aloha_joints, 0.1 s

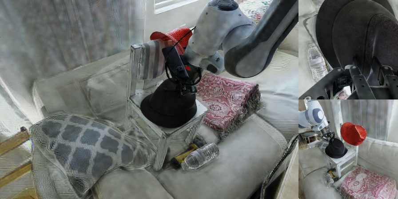R joints 8 27 0 -134 -26 177 159, 563 114 394, 30 3 -95, 78 -58 22, 28. Camera 267 587 865, 52 -52 -68, -74 -67 -5
[0.132, 0.468, 0.007, -2.344, -0.462, 3.092, 2.778, 0.32]

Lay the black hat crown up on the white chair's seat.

[0.134, 0.460, 0.002, -2.352, -0.462, 3.092, 2.780, 0.01]
